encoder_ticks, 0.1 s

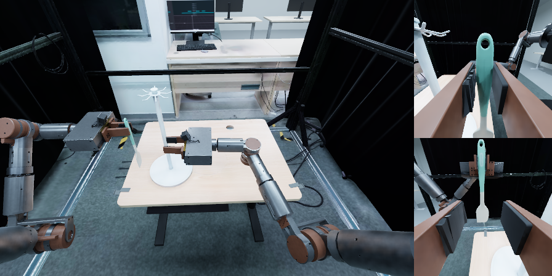R joints -61 107 93 -71 74 75 -80, 596 126 285, 0 100 2, 100 0 -1, 41. L joints -115 -79 73 -107 -99 91 45, 592 248 356, 2 -100 2, -100 -2 0, 18. Torso joints 348. Base. Camera 150 -3 696, 76 0 -65, 0 -100 -1
1358,3262,3108,1245,2887,2900,1137,41,737,1155,2884,829,926,3078,2562,18,348,0,0,2048

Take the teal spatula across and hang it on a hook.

1343,3246,3113,1212,2894,2914,1150,40,737,1155,2884,829,926,3078,2562,0,348,0,0,2047
